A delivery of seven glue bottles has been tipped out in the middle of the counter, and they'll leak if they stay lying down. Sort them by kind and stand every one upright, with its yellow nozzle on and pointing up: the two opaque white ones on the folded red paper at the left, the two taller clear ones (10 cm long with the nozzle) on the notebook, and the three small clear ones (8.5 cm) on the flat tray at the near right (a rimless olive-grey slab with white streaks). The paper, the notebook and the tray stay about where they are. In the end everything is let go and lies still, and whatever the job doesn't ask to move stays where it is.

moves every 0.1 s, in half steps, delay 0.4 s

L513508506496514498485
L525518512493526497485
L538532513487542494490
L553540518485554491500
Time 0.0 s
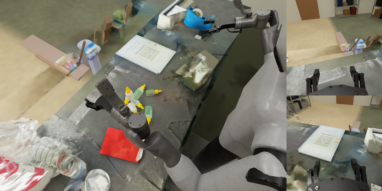C557 R583643452405528516517501599072e667660373 L452642344428525565567500574072e552669260

L564544514483558490500
L575544515484560486500
L576544507485554484500
L574540502487548485500
L561530502492536489500
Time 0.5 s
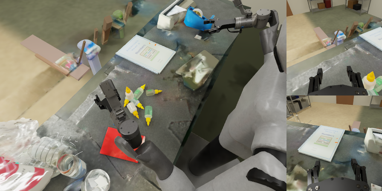C557 R583643452405528516517501599072e667660373 L461647348452533581586500551058e545665249

L546524501493526492500
L524512500495512496500
L504504500
hold
hold
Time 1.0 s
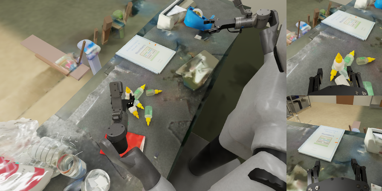C557 R583643452405528516517501599072e667660373 L482657350499545589599491506058e533654237

L503520517
L506540534
L510552544
L510552544
L508544539
L505536536
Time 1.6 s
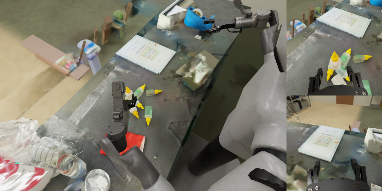C557 R583643452405528516517501599072e667660373 L484660352502547588599490503058e532653237

L500528529
L502524525
L501516516500500500463
L502510510500500500463
L498504504500500500474
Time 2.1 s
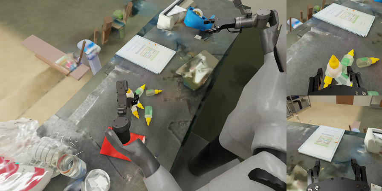C557 R583643452405528516517501599072e667660373 L485671361502547588599490503058e534657243

L499502502500500500485
L499502502500500500485
L501502503500500500485
hold
hold
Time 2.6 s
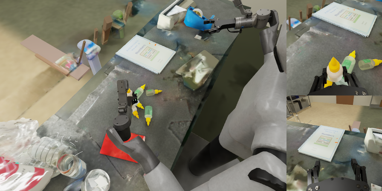C557 R583643452405528516517501599072e667660373 L485674365502547588599490503036e534658246

hold
L500474496
L498444490502498501490
L481440441504484506490
L466458394504470511490
L465490362499462511490
L469502359498460510490
L471514358495458506490
L471518358496456505490
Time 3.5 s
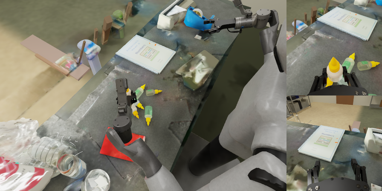C557 R583643452405528516517501599072e667660373 L483666358495545589599492510036e537658242

L479530375498460504490
L484538389498464504490
L493544430497478501490
L498544466499490502490
L501526489
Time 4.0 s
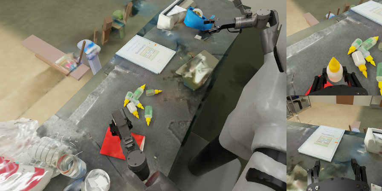C557 R583643452405528516517501599072e667660373 L474668324460546579589500545036e559659225

L502512496
hold
hold
hold
hold
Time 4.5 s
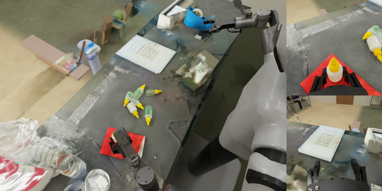C557 R583643452405528516517501599072e667660373 L473676311449546573582502557036e573659222

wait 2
L500504500
L500510500
L501512498
L503516499
L503516499
L503514499
L503516499
L503522499
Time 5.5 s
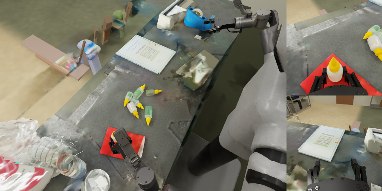C557 R583643452405528516517501599072e667660373 L472677312449545573582502557036e574659222

L500500500500500500490
L500500500
hold
hold
L502502501500500500522
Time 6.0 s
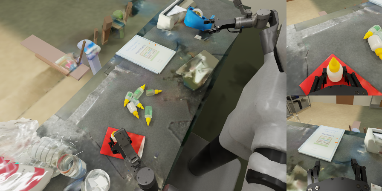C557 R583643452405528516517501599072e667660373 L472678312448544573582503557036e574659222

L502502501500500500522
L500502500500500500517
L501500498
hold
hold
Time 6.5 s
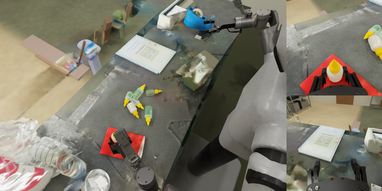C557 R583643452405528516517501599072e667660373 L472678312448544573582503557039e574659222

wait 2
L511482485
L523464471
L545450466499516497500
L565446469499530493500
L574468506491544491500
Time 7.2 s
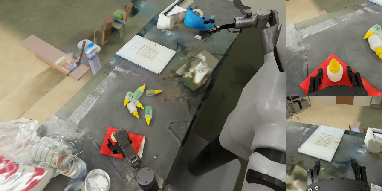C557 R583643452405528516517501599072e667660373 L472678311448544573582503557056e574658221

L582490547485554489500
L581504582480554491500
L577512596478548496500
L571510593480540500500
L565508583481532502500
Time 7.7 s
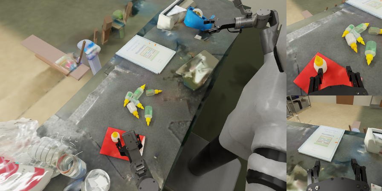C557 R583643452405528516517501599072e667660373 L485668308466547581592499539056e575651213

L548504562487522505500
L535500547490518507500
L516500523494508504500
L505498509
hold
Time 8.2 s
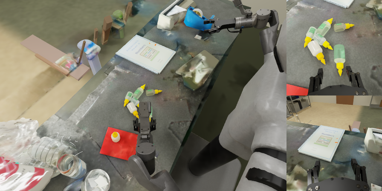C557 R583643452405528516517501599072e667660373 L505671330501563578600498501056e548646213

hold
hold
L499520511
L501540521
L503556530
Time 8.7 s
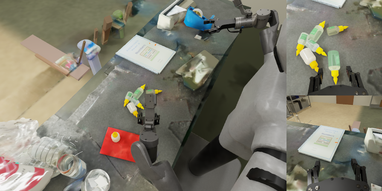C557 R583643452405528516517501599072e667660373 L509671334504566575600500495056e542646217

L502562534
L503550528
L504536520
L501520512501500498463
L500510504501500498463
L497504501500500500474
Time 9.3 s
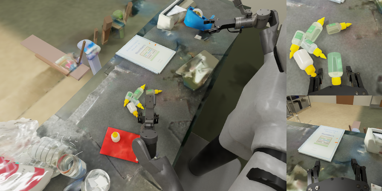C557 R583643452405528516517501599072e667660373 L509682340503566575600501495056e543650221

L500502500500500500485
L500502500500500500485
L500502500500500500485
L499474502501502503490
L500448504500504504490
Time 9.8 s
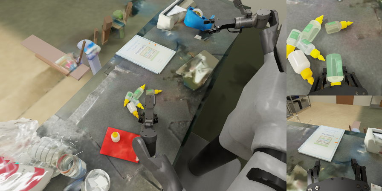C557 R583643452405528516517501599072e667660373 L509685342504566575600500495036e542651223

L503432528501522522490
L504436548501538540490
L507450561499546548490
L509462566499546550490
L510474569499546550490
L512478569499546550490
L512482569499546550490
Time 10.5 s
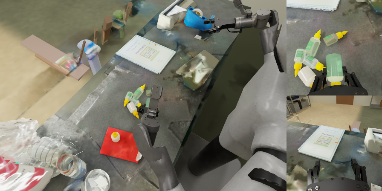C557 R583643452405528516517501599072e667660373 L510675347505566575597514481036e535648225

L513482572497546549490
L513486572497546549490
L512484574497546549490
L513488572495544548490
L514488575494544550490
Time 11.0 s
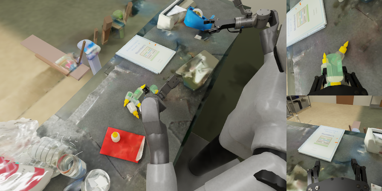C557 R583643452405528516517501599072e667660373 L512669365503570571561555443036e519641241

L514492575494544550490
L512492574494544550490
L511494571494542550490e478448576
L511494571494542550490e482444576
L509496570493544552490
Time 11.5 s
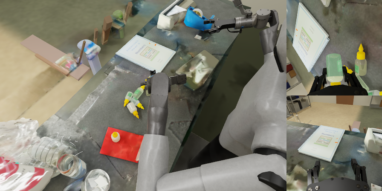C557 R583643452405528516517501599072e667660373 L515666383499573568505568427036e510635260

L511498571491542551490
L512500569491542551490
L512502569491542551490
L510510564490542550490
L509514562490542550490
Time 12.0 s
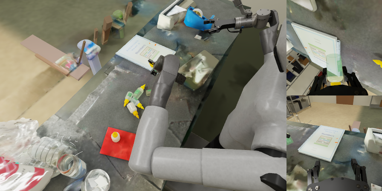C557 R583643452405528516517501599072e667660373 L518666400492575566453556431036e507625277

L506522554492536545490
L505530546492532540490
L503540528493520525490
L500540513494510513490
L496526503
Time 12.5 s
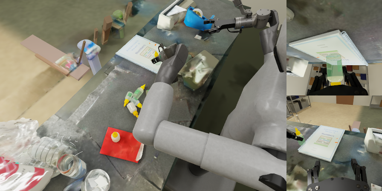C557 R583643452405528516517501599072e667660373 L521668417483574565413520455036e510615295

L500512500
hold
hold
hold
L500506500
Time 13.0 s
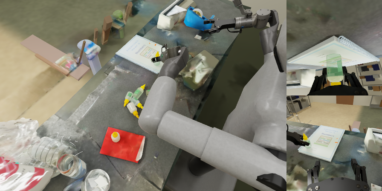C557 R583643452405528516517501599072e667660373 L521675423479573565405499470036e514613303

L500512500
L500514500
L500512500
L499506502501500498521
L500508500500500500521
L501506498500500500517
hold
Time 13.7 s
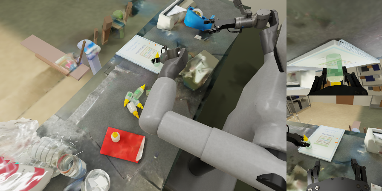C557 R583643452405528516517501599072e667660373 L521677423479573565405499470036e514614303

hold
hold
L505480480
L512462461
L505444432496498498500
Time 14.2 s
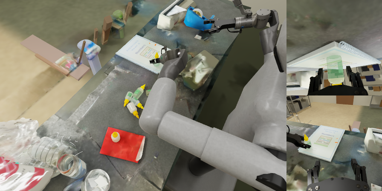C557 R583643452405528516517501599072e667660373 L522678423479573565405500470055e514614302

L497440408495498497500
L469456391489496495494
L452478385484494492494
L435490384481492493495
L434496385483490494500
L430502386483488494500
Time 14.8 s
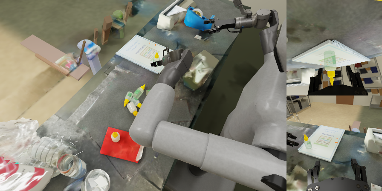C557 R583643452405528516517501599072e667660373 L522669407480576561405500468055e507611291

L433506385482488492500
L430506386481488493500
L431506384481488493500
L437506393483488494500
L441506404485488495500
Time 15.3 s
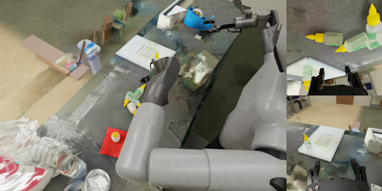C557 R583643452405528516517501599072e667660373 L507669378482587546408501461049e501605269

L456506429488492497500
L466504446493494497500
L484500473
L493498490
hold
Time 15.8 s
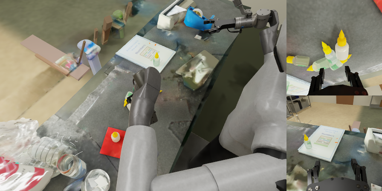C557 R583643452405528516517501599072e667660373 L493671353483593532412500453049e502602252

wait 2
L500508500
L500516500
L500522500498498499500
L499522502
L499518502
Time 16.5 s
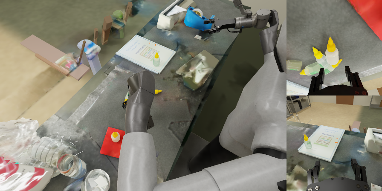C557 R583643452405528516517501599072e667660373 L489672346484594528413500450049e502601248

L502520501
L501520503e498496504
L501522503e499494506
L497520501499498502500
L499518502
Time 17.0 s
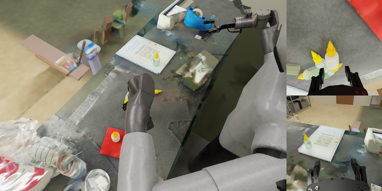C557 R583643452405528516517501599072e667660373 L489676347484595528414500450049e502603248

L502520501
L500522500
L500522500
L500522500
L502522501
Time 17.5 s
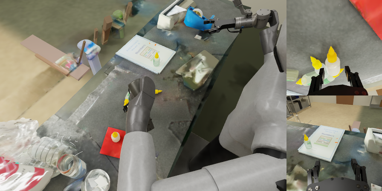C557 R583643452405528516517501599072e667660373 L489680347483595527414500449049e502603249

L502516501
L502510501500500500471
L500506500500500500471
L502506501500500500481
L502504501500500500486
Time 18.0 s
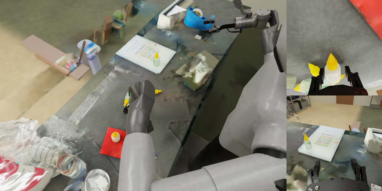C557 R583643452405528516517501599072e667660373 L489685347483595527414499449049e502605250

L502504501500500500486
L502504501500500500486
L503504499
L503504499
L503504499
L501504498
L502476496502498496490
L503448495503494495490
L497434488514478480490
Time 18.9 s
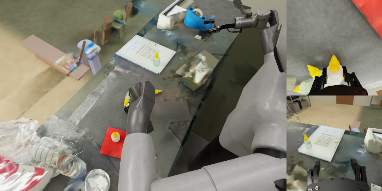C557 R583643452405528516517501599072e667660373 L489686347483595528414499449036e502606250

L498438481522462466490
L493454468525452461490
L496462467524454458490
L496472465525454456490
L495478464524452458490
L496484461522452457490
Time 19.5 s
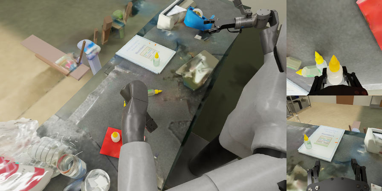C557 R583643452405528516517501599072e667660373 L491676343496594535428521434036e504603241

L501484461523452456490
L499486460521452455490
L499488460520452457490
L499492460520452457490
L502494457521452455490
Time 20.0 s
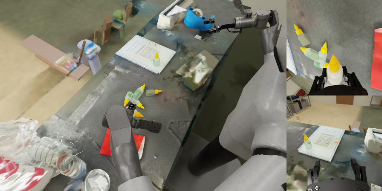C557 R583643452405528516517501599072e667660373 L491669335512582556475557422036e513603224

L501494456519452454490
L501496456519454456490
L500498458519454456490
L502500459519452454490
L501502461519452454490
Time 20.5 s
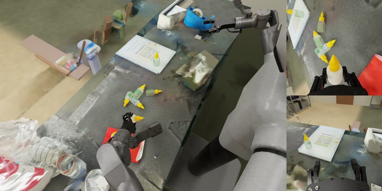C557 R583643452405528516517501599072e667660373 L492666326514563577534570437036e525602210

L502504459519454456490
L499506460519454456490
L499508460519454454490
L498516462519454454490
L497520463519454454490e516476494
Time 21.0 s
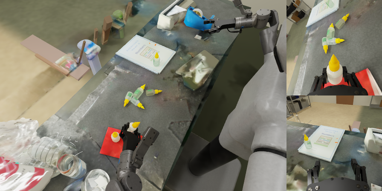C557 R583643452405528516517501599072e667660373 L491664316500543590580554474036e537599201

L499526469518460457490e504482500
L502534472513466462490
L501538483509478476490
L503540493506488487490
L501526498503496495490
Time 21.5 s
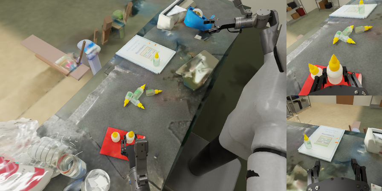C557 R583643452405528516517501599072e667660373 L489667307476531592597517520036e543595198

L500510500
hold
L499496502
L497496501
L497496501
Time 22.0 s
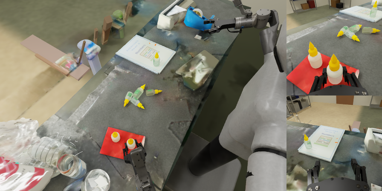C557 R583643452405528516517501599072e667660373 L489675304468530590594500534036e541595199

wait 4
L500506500
L500514500
L502516501
L504516500
L503510499498500499521
L503508499498500499522
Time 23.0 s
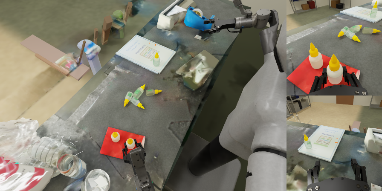C557 R583643452405528516517501599072e667660373 L489675304468530590594500534036e541595199

L503504499500500500517
L503502499
L504504500
L504504500
L504504502
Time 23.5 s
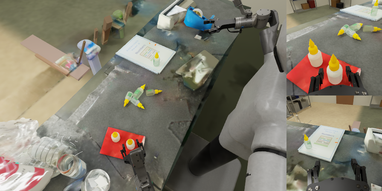C557 R583643452405528516517501599072e667660373 L489677304468530590594500534054e539596199

hold
hold
hold
hold
R486504487512492499479 L508478479
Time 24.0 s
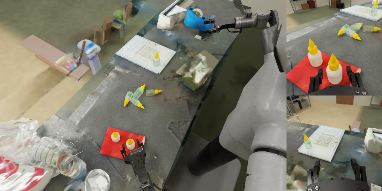C557 R583643452405528516517501599072e667660373 L489677304468530590594500534056e540596199

R472508476523482498479 L515456458
R454516456537470495486e533480509 L509424453
R445520448547464493500e544470519 L506402463
R442528440550460492500 L503410479
R440526439552458493500 L500430491
R439524441551458495500e524466547 L498462499
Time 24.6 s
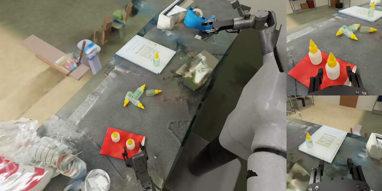C557 R579643448404527511508489599054e668659373 L492672299468531590594499533056e546592197

R438520440551456495500e527456559 L497482501e501484503
R444528436550456492500 L500496500e493486506
R445526439551456495500
R442520440552456498500e491466566
R443518442552456498500e487460571 L497496501
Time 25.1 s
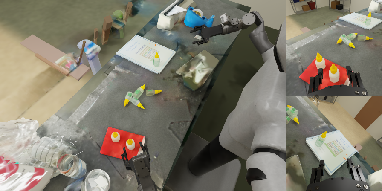C557 R564648434405530490475445580053e674653381 L493656295468530590594500534056e560584194

R447522440553454496500
R447520440552456498500
R446516441551456500500
R447514440551454500500
R448512440551454500500
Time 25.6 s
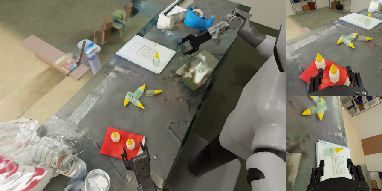C557 R550654419414543472449420531053e672645396 L493656295468530590594500534056e559582194

R448514442551456500500
R448514442551456500500
R447512438550454501500 Le492492503
R449510439552452502500 Le491490505
R449512439550454501500e416486525
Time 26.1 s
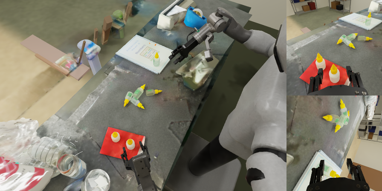C557 R538660404428560465446420472053e658642408 L493656295468530590594500534056e559582195

R449512439549454503500e418478524
R455514441550454501500
R454514439550454501500
R453514440550454501500
R457514445546456501500e419470504
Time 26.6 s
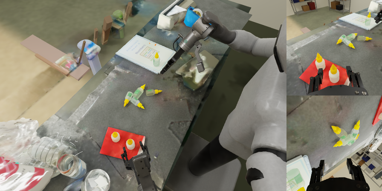C557 R526665390442576471468446422053e638643414 L493656295468530590594500534056e558581195

R462512449543460502500e430460509
R473510468535470501500
R480506471524478500500
R488502488513488500500e476472509
R496500494504496500500e489482508
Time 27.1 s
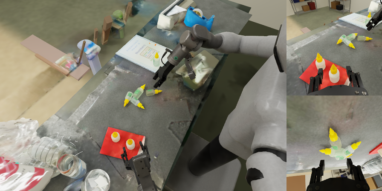C557 R516670378449585484501482402053e618640414 L493656295468530590594500534056e558581195

hold
hold
hold
hold
R499520502500498500500
